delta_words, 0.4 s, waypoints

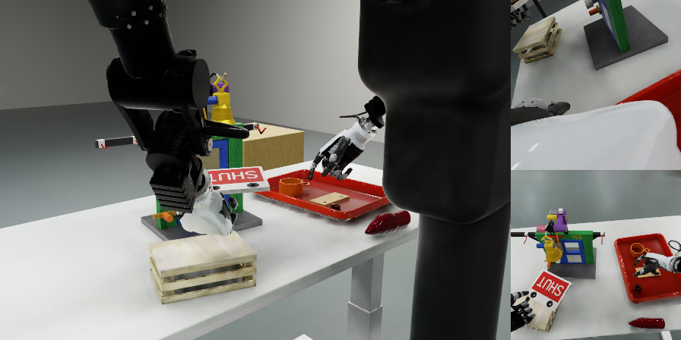R 149 302 1093, -71 49 -50, -37 34 87, 57, tips -28 95 193, -35 176 214, -42 112 160, -63 117 152, -84 123 145. L -95 242 775, -13 -11 99, 2 99 11, 8, tips 23 126 188, 24 171 197, 32 129 148, 54 134 141, 75 138 136. Camera 391, 0 25 97, 100 0 0

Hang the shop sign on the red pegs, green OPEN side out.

R left 33 up 29 near 63 tipnear 25 cw 16 tipleft 10 close 15t500503500i499494501 L right 10 down 2 away 100 tipnear 2 cw 11 tipleft 6 close 8
